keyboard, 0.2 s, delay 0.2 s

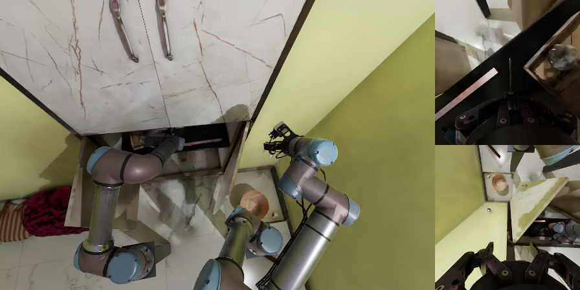R 319 786 358, -8 87 48, -98 0 -18, 87. L -231 1343 647, 8 98 16, -90 1 43, 17. Camera 1399, 8 92 39, 100 -9 0

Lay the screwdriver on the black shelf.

L> f8 x17
